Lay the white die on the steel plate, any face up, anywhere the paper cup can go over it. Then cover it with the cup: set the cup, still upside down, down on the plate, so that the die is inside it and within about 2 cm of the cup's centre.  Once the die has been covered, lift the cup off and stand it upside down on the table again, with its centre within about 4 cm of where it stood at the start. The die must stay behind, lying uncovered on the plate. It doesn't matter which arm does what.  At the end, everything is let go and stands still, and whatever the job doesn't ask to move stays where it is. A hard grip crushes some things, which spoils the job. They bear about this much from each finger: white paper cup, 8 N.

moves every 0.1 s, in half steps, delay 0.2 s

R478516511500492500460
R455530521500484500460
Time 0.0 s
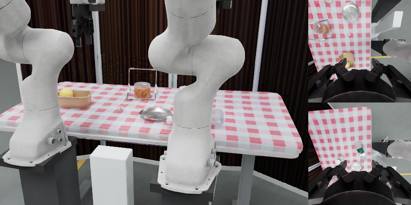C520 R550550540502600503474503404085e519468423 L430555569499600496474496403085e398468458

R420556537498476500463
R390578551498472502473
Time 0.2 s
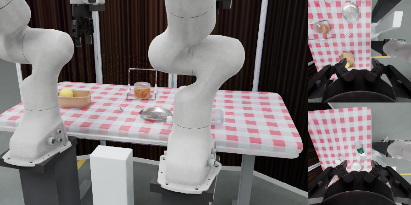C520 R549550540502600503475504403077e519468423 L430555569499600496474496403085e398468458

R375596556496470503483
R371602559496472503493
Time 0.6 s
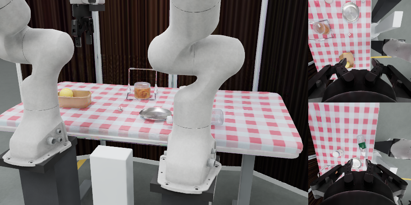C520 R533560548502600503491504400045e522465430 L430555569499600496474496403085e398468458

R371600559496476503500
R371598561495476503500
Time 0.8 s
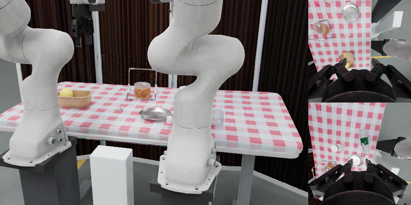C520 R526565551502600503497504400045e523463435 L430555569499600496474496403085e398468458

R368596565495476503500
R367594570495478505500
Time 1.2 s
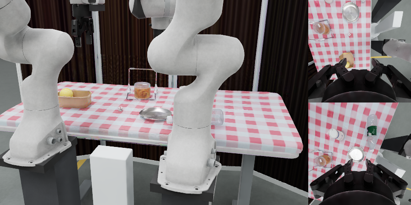C520 R508577558502600503511503401045e523460451 L430555569499600496474496403085e398468458

R370600571494476501500
R370600571494476501500
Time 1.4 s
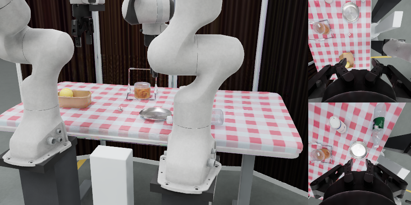C520 R499583562501600503518503402045e522460461 L430555569499600496474496403085e398468458

R368602572496476501500
R368604572496476501500
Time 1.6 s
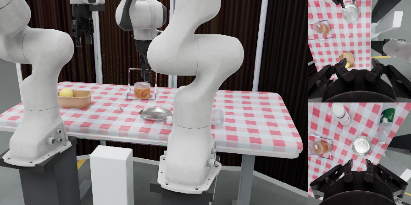C520 R490589566501600502525502403045e521461472 L430555569499600496474496403085e398468458

R375614568496476503500
R380622565496476503500
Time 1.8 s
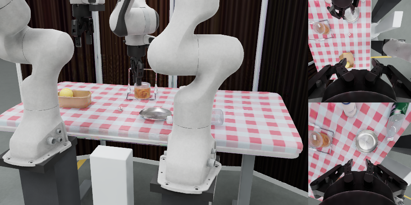C520 R479596571501600502533501406045e520465485 L430555569499600496474496403085e398468458

R414620550496486503500
R442612538496494501500
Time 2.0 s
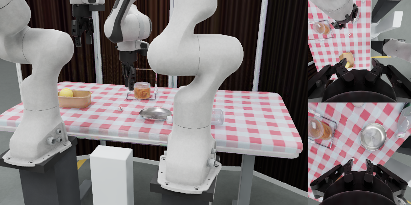C520 R470603575501600501540501408045e518469494 L430555569499600496474496403085e398468458

R471582526
R486550521
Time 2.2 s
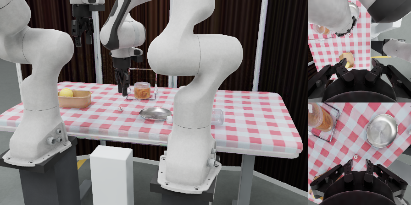C520 R465611577500600499543500409045e516474502 L430555569499600496474496403085e398468458

R491526516
R493512514
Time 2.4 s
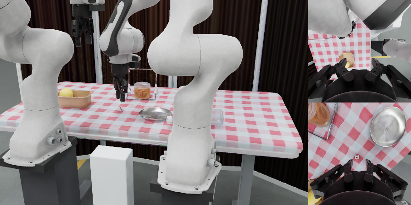C520 R464616578500600498543498410045e515477506 L430555569499600496474496403085e398468458

R494508509
R495510507
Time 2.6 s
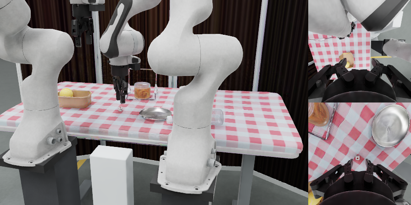C520 R464616579500600498543499410045e515478507 L430555569499600496474496403085e398468458

R495510503
R496510503
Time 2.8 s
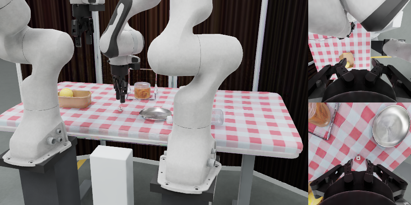C520 R464616579500600499542499409045e515478507 L430555569499600496474496403085e398468458

R498508502
R500504502
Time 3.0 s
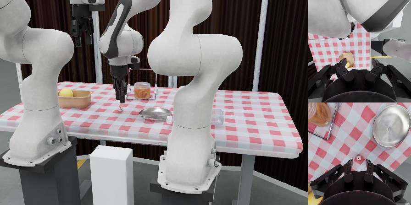C520 R463617580500600499542499409045e514478508 L430555569499600496474496403085e398468458

hold
hold
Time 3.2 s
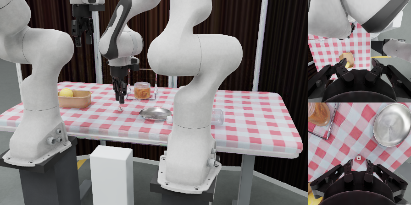C520 R463618580500600499542499409045e514479508 L430555569499600496474496403085e398468458

hold
hold
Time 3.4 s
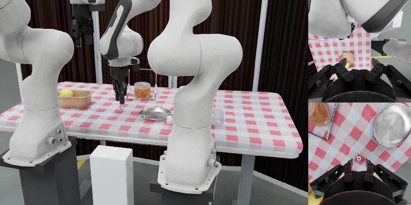C520 R463618580500600499542499409045e514479508 L430555569499600496474496403085e398468458

hold
R500514500500498500500
R500528502
R499546504500496502500
R497558507
R497554507
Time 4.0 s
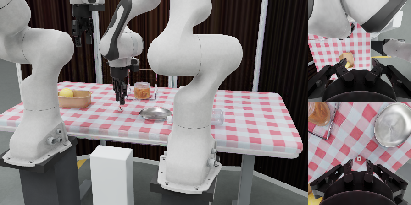C520 R463620580500600500543500410045e514480510 L430555569499600496474496403085e398468458

R495546507500498500500
R495528507
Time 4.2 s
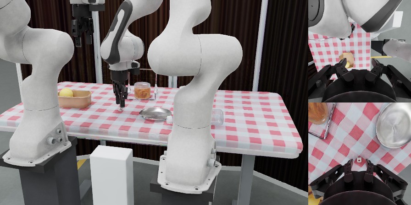C520 R464624580500600500544500410045e514482512 L430555569499600496474496403085e398468458

R495512507
R495504507
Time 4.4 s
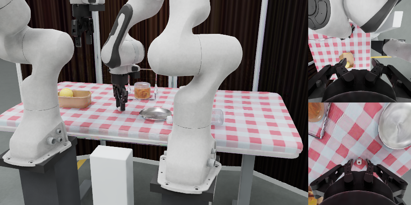C520 R464627580500600499544500410045e513484514 L430555569499600496474496403085e398468458

R497500505
R499500504500500500460
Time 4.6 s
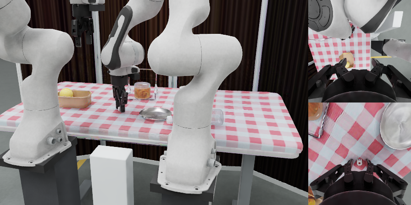C520 R463628580500600499544500410045e513484514 L430555569499600496474496403085e398468458

R500500502500500500460
R500502502500500500460
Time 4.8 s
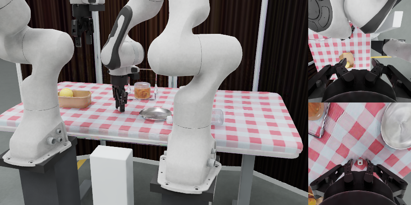C520 R463627581500600500544500410041e513484514 L430555569499600496474496403085e398468458

R500502500500500500469
R500502500500500500478
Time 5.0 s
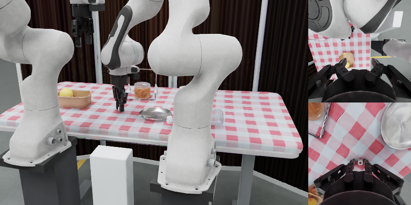C520 R463627581500600500544500410022e513484514 L430555569499600496474496403085e398468458

R500502498500500500484
R500502498500500500484
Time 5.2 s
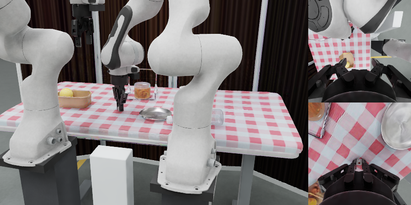C520 R463627581500600500544500410016e513484514 L430555569499600496474496403085e398468458

R500502498500500500484
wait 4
R504476497
R505450497
R539430482500510500490
R573412467500518500490
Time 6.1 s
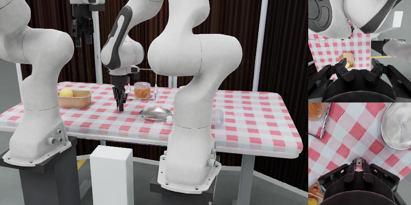C520 R463627581500600500544500410016e513484514 L430555569499600496474496403085e398468458

R613420443498526498490
R638434425496528499490
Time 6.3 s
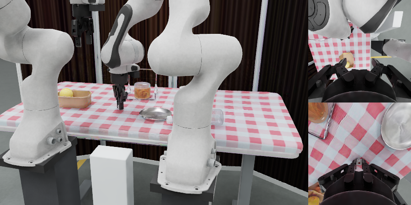C520 R464624582499600501543502410016e513482512 L430555569499600496474496403085e398468458

R650450413496530499490
R649462411496530501490
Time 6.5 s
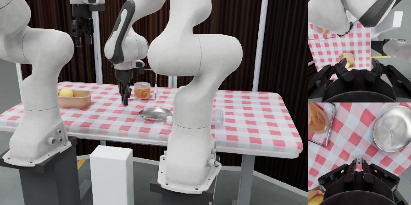C520 R473619580500600501535501406016e517477507 L430555569499600496474496403085e398468458

R643476412498528502490
R638484417500526502490
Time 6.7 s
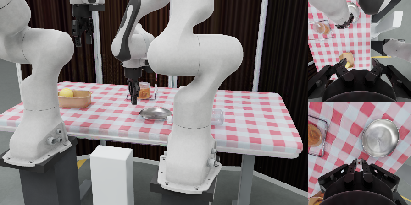C520 R484618575501600500527500404016e520473502 L430555569499600496474496403085e398468458

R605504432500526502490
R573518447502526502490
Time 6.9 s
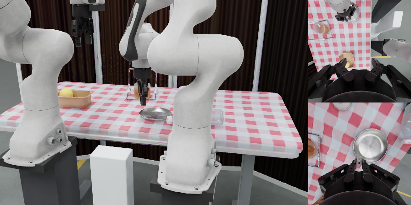C520 R494618571501600499520499402016e523471499 L430555569499600496474496403085e398468458

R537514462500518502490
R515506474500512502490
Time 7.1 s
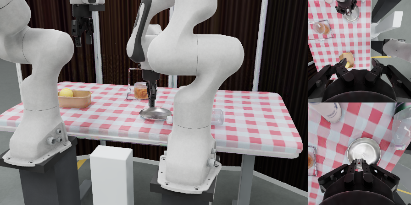C520 R501619567501600500514499401016e524470497 L430555569499600496474496403085e398468458

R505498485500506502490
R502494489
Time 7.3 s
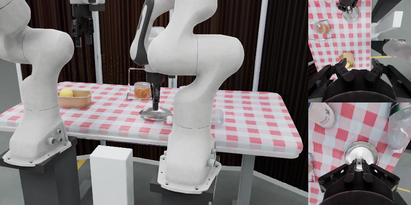C520 R503621565501600499510499401016e525470497 L430555569499600496474496403085e398468458

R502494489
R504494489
